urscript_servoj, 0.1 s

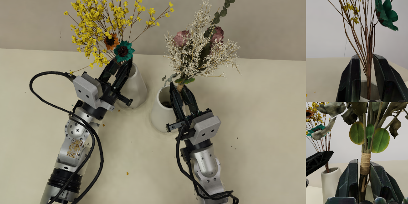R joints -26 -6 11 3 22 -9 6, 390 -52 158, 88 38 29, 44 -88 -19, 12. L joints -44 16 -10 24 -34 -7 -15, 439 56 170, 82 -48 30, -54 -82 18, 14. Camera 70 -18 918, 35 2 -94, 5 -100 0
servoj([-0.4593, -0.1115, 0.1907, 0.0443, 0.3913, -0.1516, 0.0971]) # right
rq_move(219) # right
servoj([-0.7616, 0.2830, -0.1695, 0.4140, -0.6002, -0.1183, -0.2631]) # left
rq_move(210) # left

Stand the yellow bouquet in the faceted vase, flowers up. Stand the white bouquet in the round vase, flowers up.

servoj([-0.4568, -0.1118, 0.1951, 0.0479, 0.3916, -0.1573, 0.1047]) # right
rq_move(255) # right
servoj([-0.7547, 0.2744, -0.1780, 0.4181, -0.5974, -0.1220, -0.2662]) # left
rq_move(221) # left
